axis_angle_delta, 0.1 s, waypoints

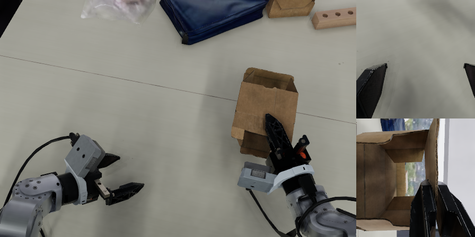R 368 -37 141, 88 47 -3, 2 2 100, 1. L 248 195 58, 57 -65 -51, -57 -75 33, 80. Camera 67 55 688, 44 10 -89, 22 -98 0

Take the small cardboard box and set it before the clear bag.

right position: -3.7 1.6 1.1; rotation: 0.06 0.03 1.00 18.4; gripper: 0.0
left position: 0.4 -0.2 0.8; gripper: 7.5
